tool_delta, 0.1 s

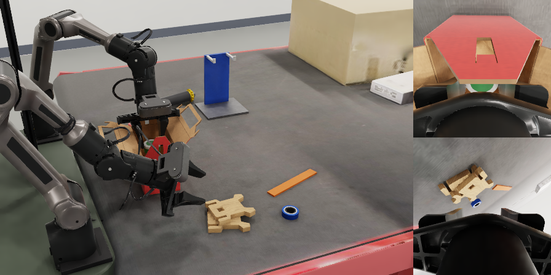R -20 593 887, 78 53 33, 1 -54 84, 59. L -149 603 1117, 7 97 -23, 96 -1 28, 44. Camera 692, 0 47 88, 100 0 0

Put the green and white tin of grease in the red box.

R500500500500500500501 L501500500500500500491
